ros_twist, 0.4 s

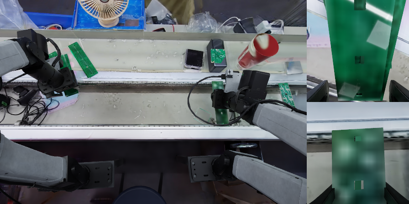R 262 -280 112, 49 -2 -87, -6 -100 -1, 46. L 304 304 128, 3 0 -100, 38 -93 1, 63. Camera 65 10 684, 30 -5 -95, -5 -100 3

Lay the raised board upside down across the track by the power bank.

right_twist: {linear: {x: 0.000, y: 0.000, z: 0.001}, angular: {x: 0.00, y: 0.01, z: 0.00}}
right_gripper: {position: 0.070}
left_twist: {linear: {x: 0.000, y: 0.002, z: -0.001}, angular: {x: 0.01, y: 0.00, z: 0.00}}
left_gripper: {position: 0.035}
